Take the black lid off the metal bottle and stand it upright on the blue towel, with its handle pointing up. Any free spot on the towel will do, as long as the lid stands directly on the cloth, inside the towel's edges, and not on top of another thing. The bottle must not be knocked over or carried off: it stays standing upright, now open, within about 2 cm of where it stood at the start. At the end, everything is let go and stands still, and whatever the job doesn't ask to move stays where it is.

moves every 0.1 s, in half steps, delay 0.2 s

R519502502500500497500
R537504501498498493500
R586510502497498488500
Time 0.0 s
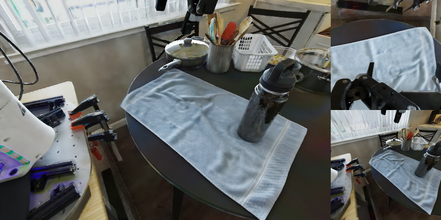C544 R502525339469595510449475582089e412420309

R628514504495496484500
R665518504493494480500
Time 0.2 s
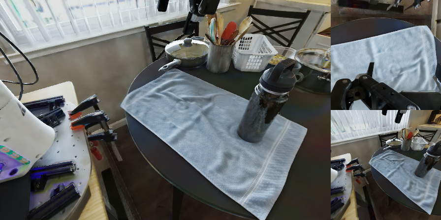C544 R504526339471595510449476582089e413420309

R686524503491494478500
R697530501491494478500
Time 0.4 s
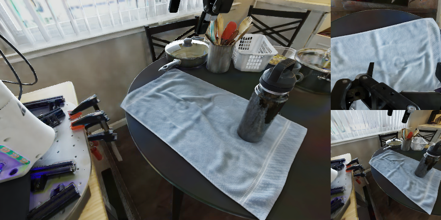C544 R512526340476597509447479583089e417420311

R700534501491492478500
R700538501490492480500
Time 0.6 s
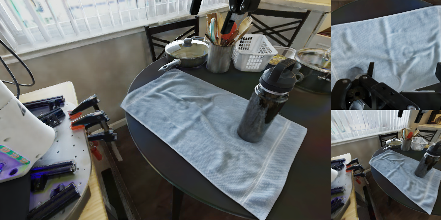C544 R524528340482598507446484583089e424422315

R700540503493494480500
R686544505493494482500
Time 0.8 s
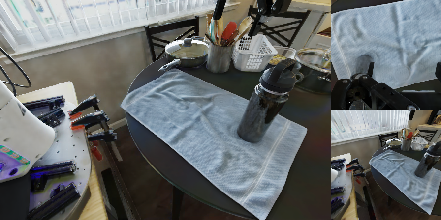C544 R537530340488599504444490582089e432424319

R672548505495494484500
R635542504497494490500
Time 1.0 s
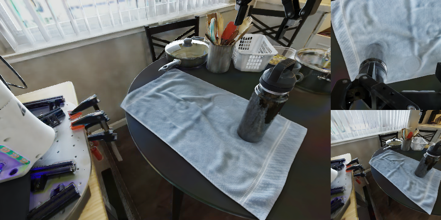C544 R550533341494600502443495582089e441428323

R605536504499496494500
R570520503
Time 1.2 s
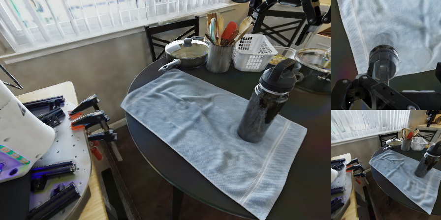C544 R560537341498600500442499582089e448433326

R548506503
R529496505
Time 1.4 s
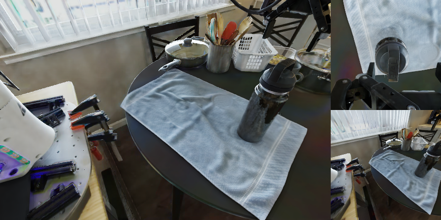C544 R567540341499600499442500581089e453437328

R521492506
R515492504
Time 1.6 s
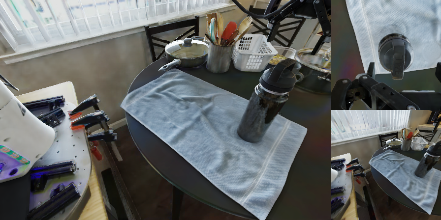C544 R569542341499600498442501581089e455439329

R513494502
R512496501
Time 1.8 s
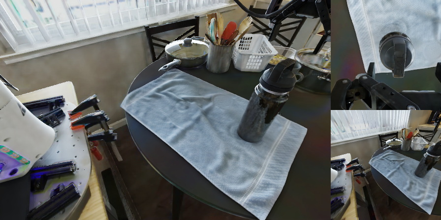C544 R570541341500600499442501581089e456439329

R506500502
R502500501
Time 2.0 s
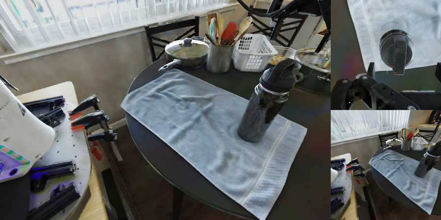C544 R571541341500600499441501581089e456439329

hold
hold
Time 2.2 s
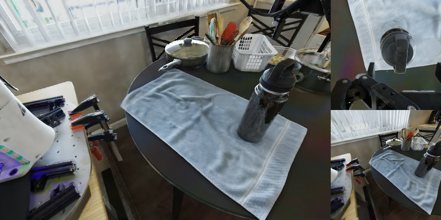C544 R572540341500600500441500581089e457440329

hold
hold
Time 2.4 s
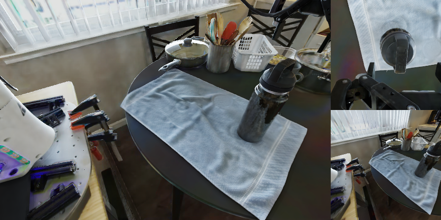C544 R572541341499600500441500581089e457440329

hold
R502512501
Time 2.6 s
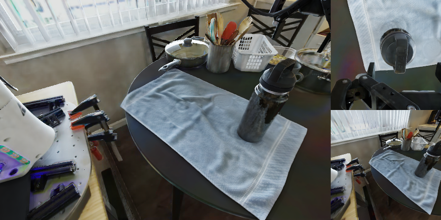C544 R572541341499600500441500581089e457440329

R506522502
R506538502501502498500
R509550502
R512552501500504497500
